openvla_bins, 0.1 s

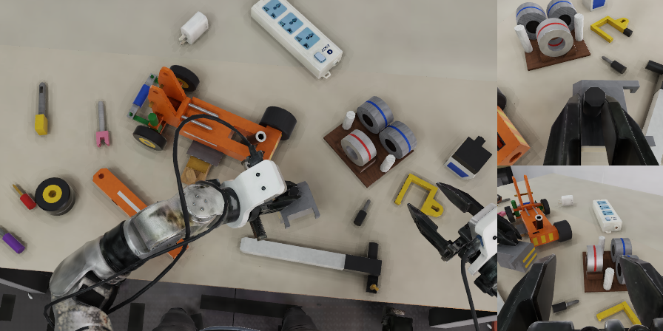R 243 47 802, -60 -67 44, 79 -58 19, 48. L 66 41 871, 81 -12 57, 34 90 -29, 14. Camera 935, 0 -32 -95

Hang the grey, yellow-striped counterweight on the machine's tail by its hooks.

128 128 128 128 128 128 150 113 122 122 128 125 120 0
